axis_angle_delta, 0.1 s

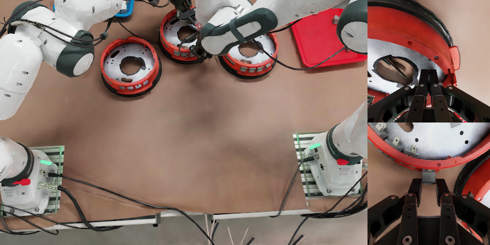R 382 -111 64, 0 0 -100, 46 -89 0, 24. L 569 -72 48, -11 -39 -92, 94 -33 3, 0. Camera -249 8 1085, 34 -2 -94, -7 -100 0

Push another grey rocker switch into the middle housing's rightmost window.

right position: 0.4 0.2 0.0; rotation: -0.83 0.00 -0.55 0.1; gripper: 0.0
left position: -0.9 0.8 -2.8; rotation: 0.47 0.74 -0.47 1.4; gripper: 0.0
